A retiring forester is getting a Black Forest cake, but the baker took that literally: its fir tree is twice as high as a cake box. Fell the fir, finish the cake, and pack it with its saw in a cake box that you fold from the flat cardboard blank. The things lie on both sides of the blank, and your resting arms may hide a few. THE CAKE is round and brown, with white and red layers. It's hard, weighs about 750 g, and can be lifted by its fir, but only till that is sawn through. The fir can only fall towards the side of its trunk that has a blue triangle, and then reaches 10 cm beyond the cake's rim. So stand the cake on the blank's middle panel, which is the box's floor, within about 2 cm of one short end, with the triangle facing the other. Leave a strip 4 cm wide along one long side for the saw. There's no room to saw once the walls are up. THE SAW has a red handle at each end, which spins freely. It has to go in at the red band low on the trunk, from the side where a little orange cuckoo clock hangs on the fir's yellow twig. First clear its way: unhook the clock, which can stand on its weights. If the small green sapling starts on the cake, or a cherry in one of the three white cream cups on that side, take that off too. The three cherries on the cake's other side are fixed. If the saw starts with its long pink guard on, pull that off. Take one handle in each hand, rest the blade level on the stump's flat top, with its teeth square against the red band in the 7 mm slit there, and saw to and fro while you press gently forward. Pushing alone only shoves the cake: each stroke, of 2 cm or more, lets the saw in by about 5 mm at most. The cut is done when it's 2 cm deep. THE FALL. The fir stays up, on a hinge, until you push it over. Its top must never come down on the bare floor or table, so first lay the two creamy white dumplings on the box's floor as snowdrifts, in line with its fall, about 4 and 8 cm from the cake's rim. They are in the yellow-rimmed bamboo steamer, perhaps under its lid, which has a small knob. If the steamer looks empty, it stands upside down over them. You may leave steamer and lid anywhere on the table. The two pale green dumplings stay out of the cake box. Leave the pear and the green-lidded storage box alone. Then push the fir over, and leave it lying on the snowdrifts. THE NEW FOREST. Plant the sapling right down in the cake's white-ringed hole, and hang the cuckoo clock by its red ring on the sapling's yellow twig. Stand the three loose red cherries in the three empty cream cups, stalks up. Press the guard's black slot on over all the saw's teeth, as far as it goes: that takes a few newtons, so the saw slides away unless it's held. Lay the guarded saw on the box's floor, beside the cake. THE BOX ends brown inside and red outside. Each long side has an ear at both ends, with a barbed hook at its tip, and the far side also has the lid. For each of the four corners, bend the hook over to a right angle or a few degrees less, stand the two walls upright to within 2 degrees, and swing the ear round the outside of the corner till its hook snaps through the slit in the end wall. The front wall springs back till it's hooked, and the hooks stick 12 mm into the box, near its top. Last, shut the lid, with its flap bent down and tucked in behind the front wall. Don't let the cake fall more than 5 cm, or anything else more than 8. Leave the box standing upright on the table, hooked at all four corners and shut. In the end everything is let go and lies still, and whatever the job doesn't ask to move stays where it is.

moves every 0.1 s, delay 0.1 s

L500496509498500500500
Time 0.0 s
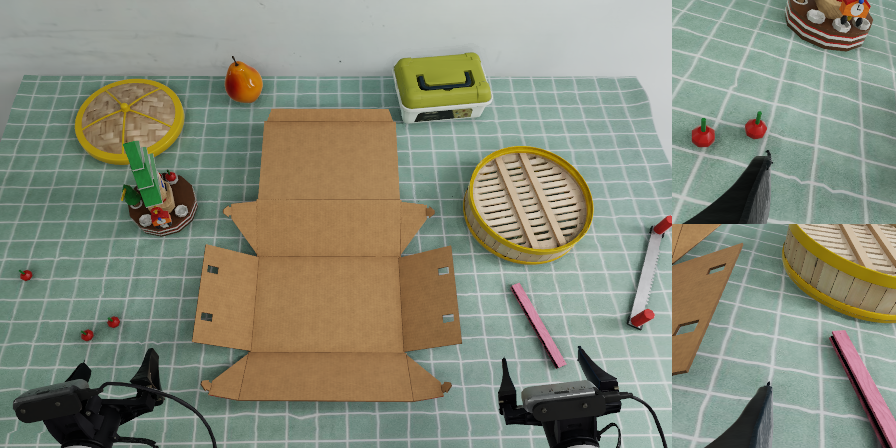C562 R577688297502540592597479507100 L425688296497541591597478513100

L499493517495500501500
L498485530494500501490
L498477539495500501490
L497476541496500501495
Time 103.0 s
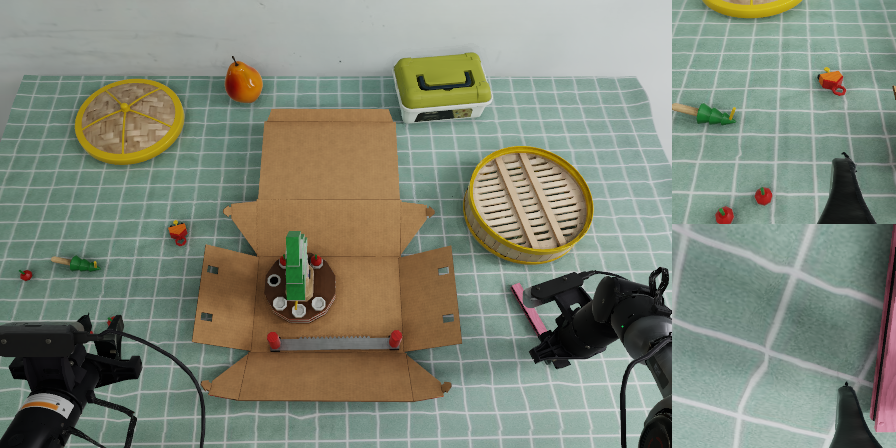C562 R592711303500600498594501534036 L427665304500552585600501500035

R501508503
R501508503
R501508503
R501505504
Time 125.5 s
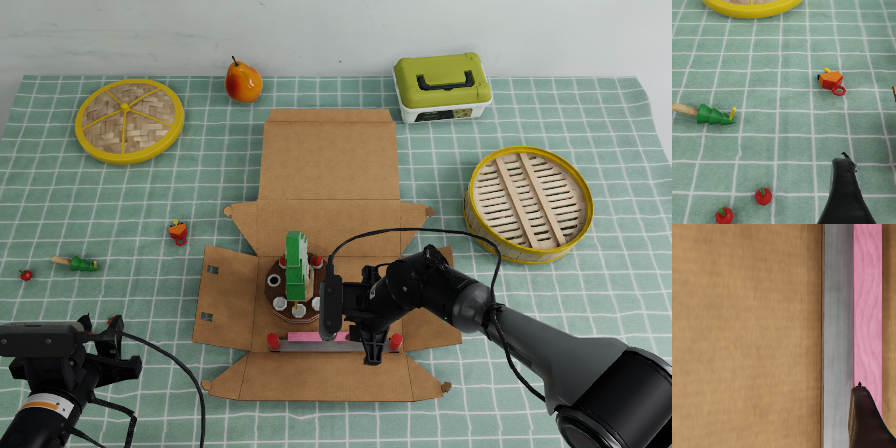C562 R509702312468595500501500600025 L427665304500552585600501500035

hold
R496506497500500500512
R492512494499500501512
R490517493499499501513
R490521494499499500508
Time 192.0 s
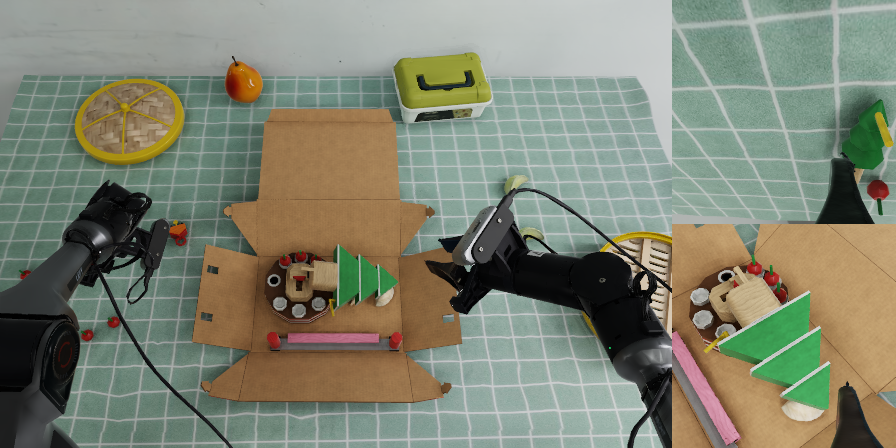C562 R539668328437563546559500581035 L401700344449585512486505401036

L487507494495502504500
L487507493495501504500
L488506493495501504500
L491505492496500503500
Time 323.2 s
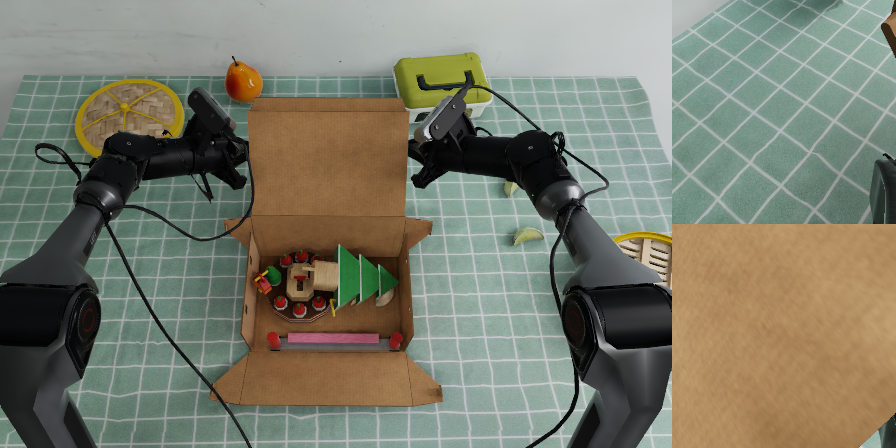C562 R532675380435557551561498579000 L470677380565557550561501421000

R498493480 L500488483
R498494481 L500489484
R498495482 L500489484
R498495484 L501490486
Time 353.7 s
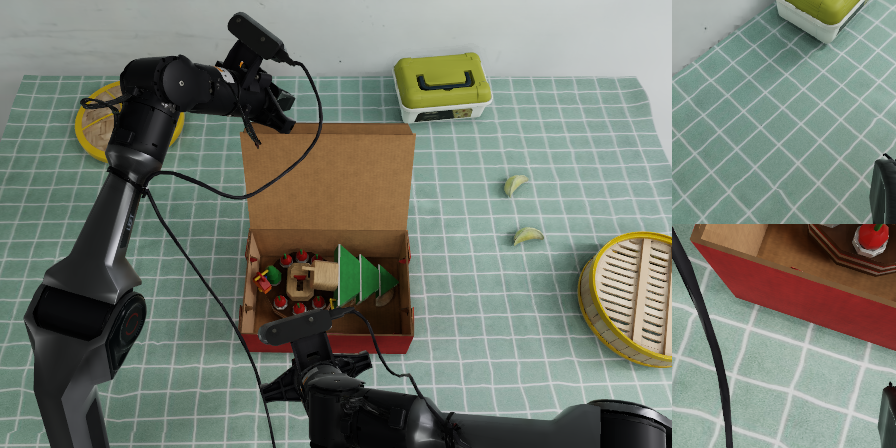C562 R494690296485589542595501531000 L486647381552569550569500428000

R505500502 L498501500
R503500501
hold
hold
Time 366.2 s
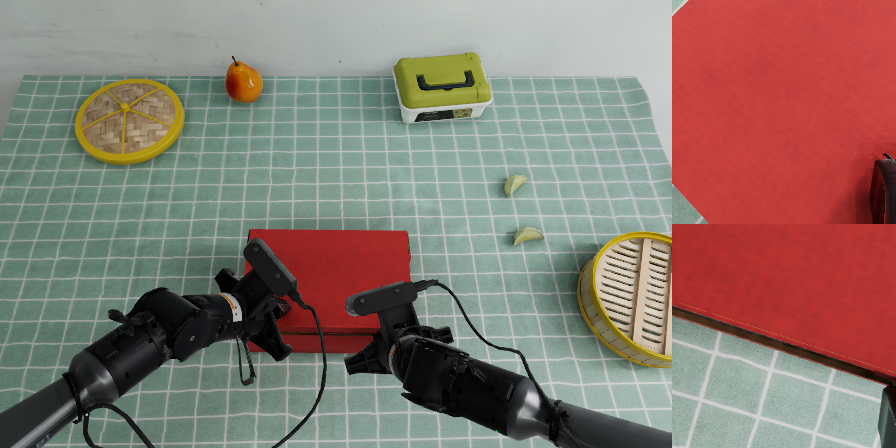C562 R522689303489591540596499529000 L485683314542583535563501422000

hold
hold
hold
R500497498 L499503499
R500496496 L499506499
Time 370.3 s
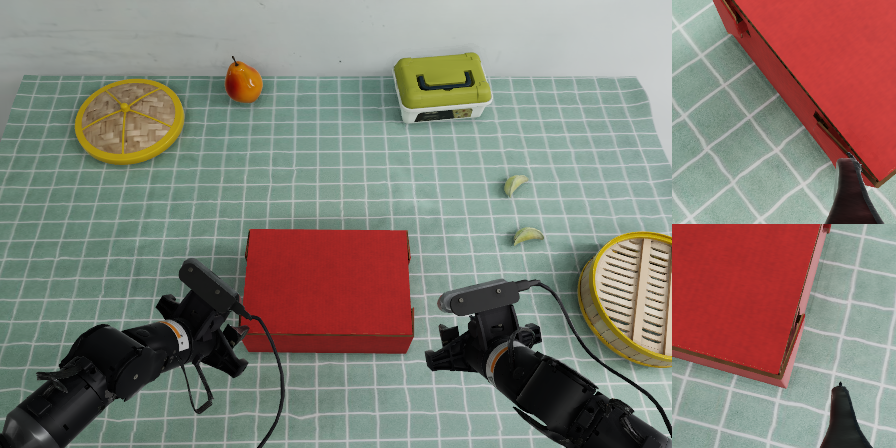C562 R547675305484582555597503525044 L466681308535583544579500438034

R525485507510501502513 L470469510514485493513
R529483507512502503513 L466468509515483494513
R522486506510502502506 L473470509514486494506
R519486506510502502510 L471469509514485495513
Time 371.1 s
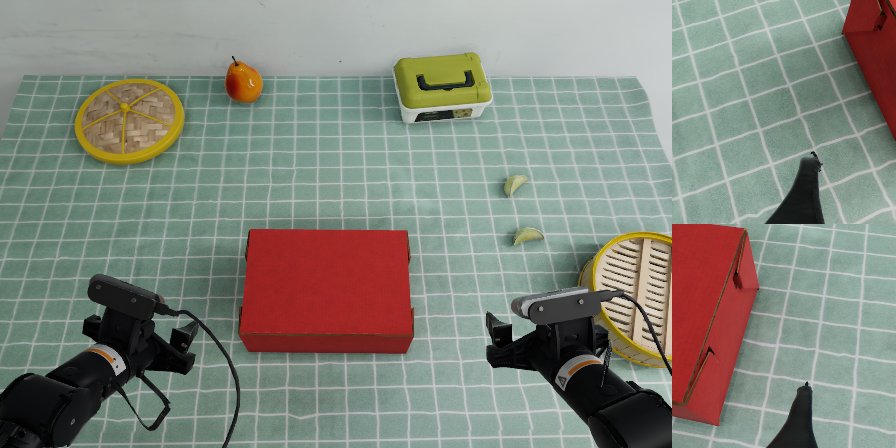C562 R563668306485569571598502518070 L446674307523573564594500466064

R507491505507501500500 L479471507513489497506
R506492504506501500500 L482473507513491498500
R504492504505501500500 L486475507512492498500
R504493504505501500505 L488475507512493498507
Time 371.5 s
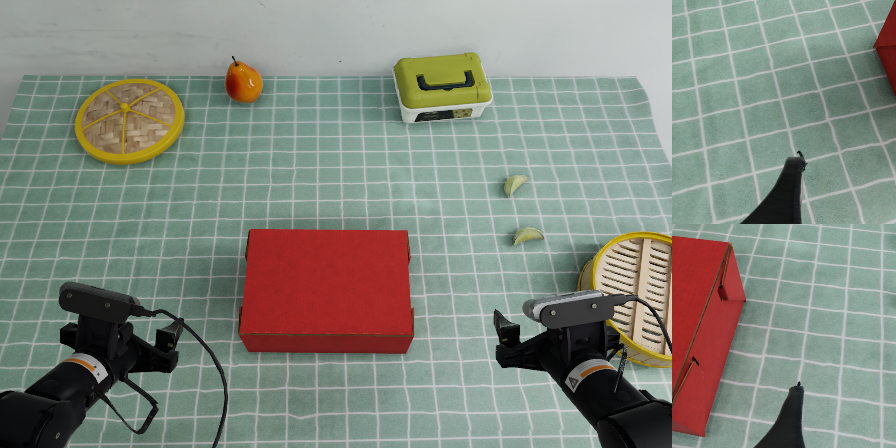C562 R566666307487566574599501516075 L441671307517570569597500475073

R504493504505501501505 L488475507511493498507
R504492504505501501500 L488474507511494499500
R503492504505501501500 L488475507511494499500
R503492504505501500500 L488474507512494499500
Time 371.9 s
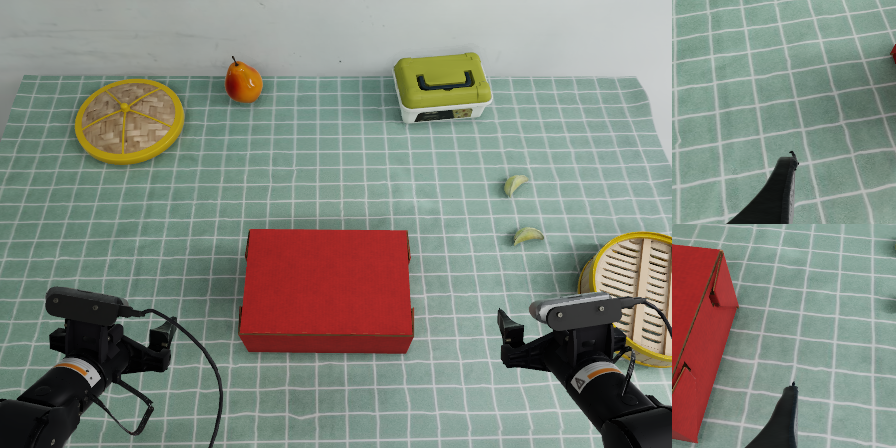C562 R568666307488564576599501515080 L438670307514568572598500481079

R503493504504501500500 L491475507511496499500
R502494504504500500500 L495477507510497499500
R501494504503500500500 L497478507510499500500
R499495504503500500500 L498477507510498499500
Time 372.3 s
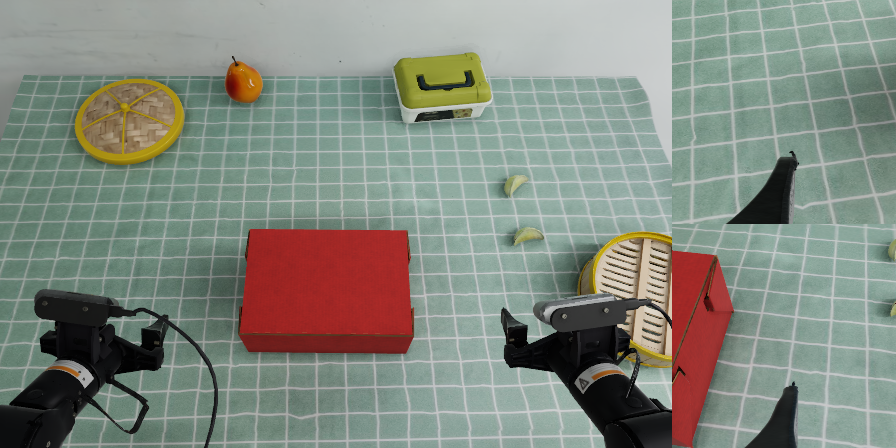C562 R569665307489563577599500514080 L435670307511567573599500485079

R499495504503500501500 L498478507510499499500
R500495504503500501500 L498478507510499499500
R500496504 L498480507509499500500
R499497502 L499483507507499500500
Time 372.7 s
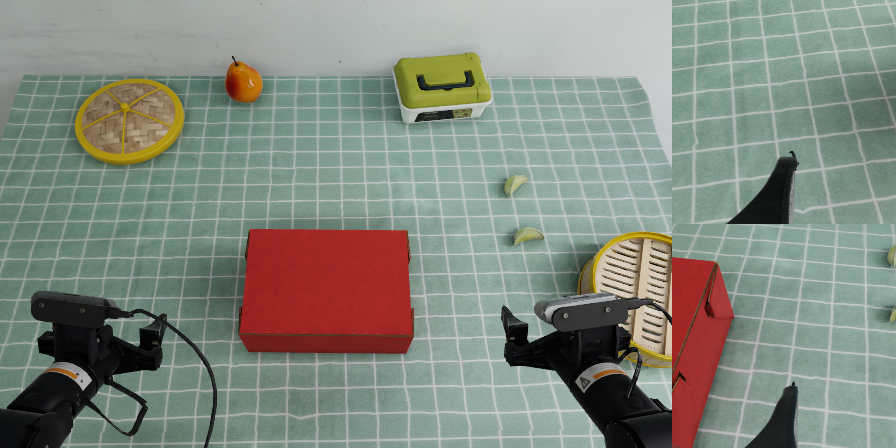C562 R569664307489561578599500514080 L435668307511565575599500485079

L499488505505499499500
L500494502
L500498501
hold
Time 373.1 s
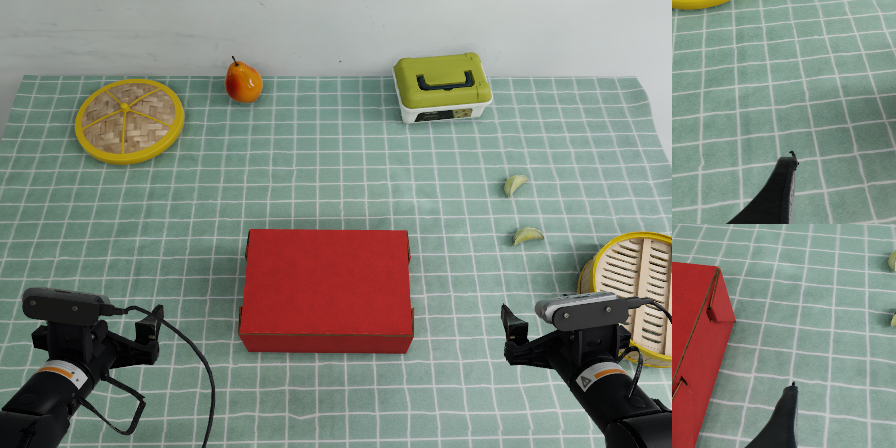C562 R569664308488561579599501514080 L435664308511561579599501486079

hold
hold
hold
hold
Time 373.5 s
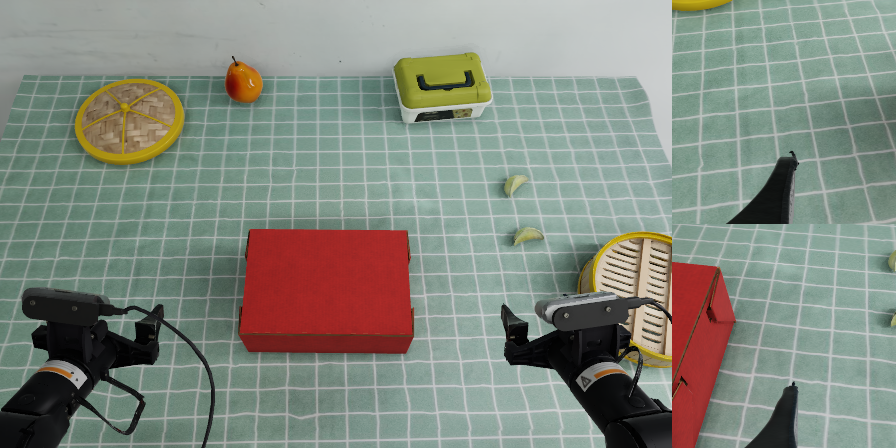C562 R569664308488561579599501514080 L435664308511561579599501486079

hold
hold
hold
hold
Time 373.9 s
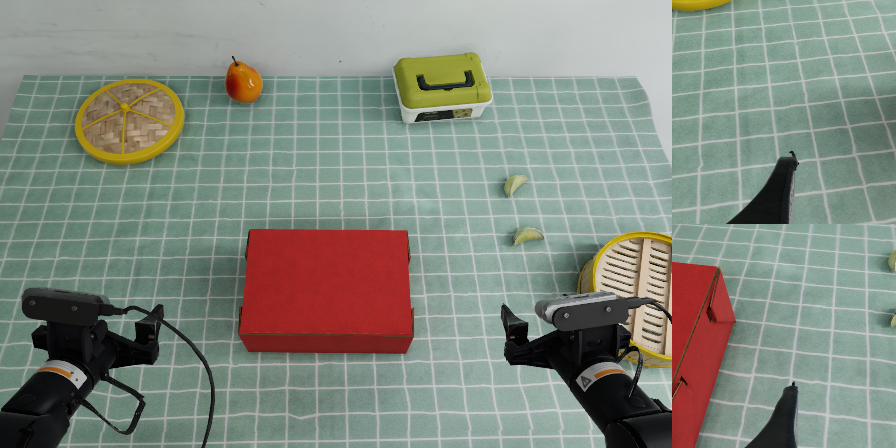C562 R569664308488561579599501514080 L435664308511561579599501486079

hold
hold
hold
hold
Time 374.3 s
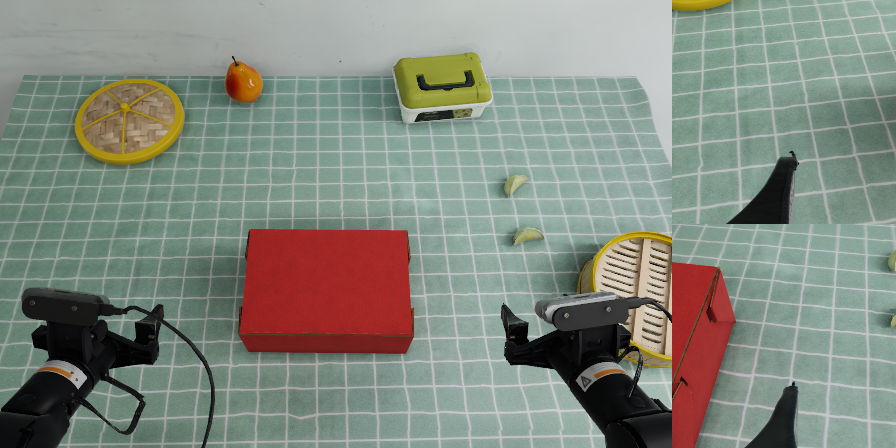C562 R569664308488560579599501514080 L435664308511561579599501486079

hold
hold
hold
hold
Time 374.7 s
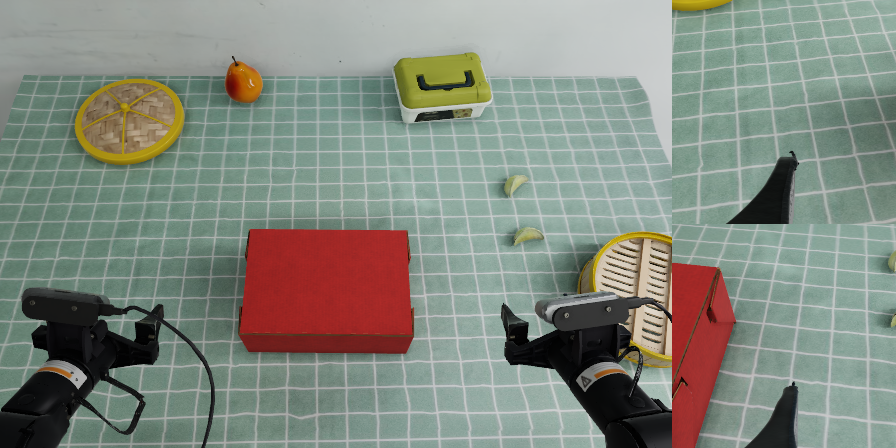C562 R569664308488560579599501514080 L435664308511561579599501486079

done
